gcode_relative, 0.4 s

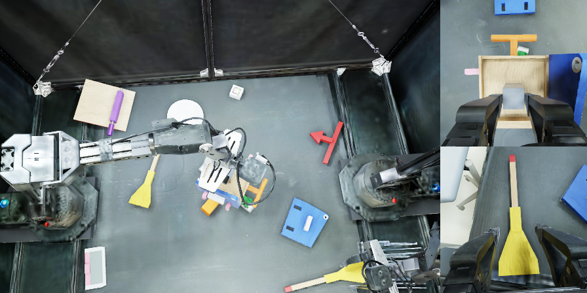R -242 -336 52, -13 70 -71, 98 18 0, 49. L 36 -27 186, -13 -23 -96, -87 49 0, 28. Camera -160 -4 981, 32 -1 -95, -7 -100 -1

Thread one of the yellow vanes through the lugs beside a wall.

T1 G91 G1 X-3.3 Y19.9 Z-26.8 A0.0 B0.0 C0.0 S49.9
T2 G91 G1 X0.0 Y0.0 Z0.0 A0.0 B0.0 C0.0 S0.0
